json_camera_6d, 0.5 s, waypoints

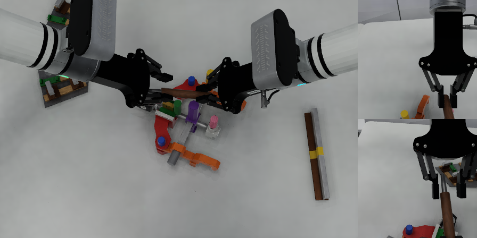R 42 -42 684, -71 19 68, 0 -96 28, 12. L -25 -51 660, 71 19 68, 1 96 -27, 28. Camera 790, 0 -35 -93
{"right": {"position": [0.042, -0.042, 0.684], "rotation": [-0.707, -0.199, -0.679, 0.005, -0.961, 0.276], "gripper": 0.012}, "left": {"position": [-0.025, -0.051, 0.660], "rotation": [0.707, -0.197, -0.680, 0.006, 0.962, -0.273], "gripper": 0.028}}

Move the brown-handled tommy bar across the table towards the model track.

{"right": {"position": [0.042, -0.042, 0.684], "rotation": [-0.708, -0.199, -0.678, 0.006, -0.961, 0.276], "gripper": 0.000}, "left": {"position": [-0.011, -0.047, 0.672], "rotation": [0.706, -0.198, -0.680, 0.003, 0.961, -0.277], "gripper": 0.026}}
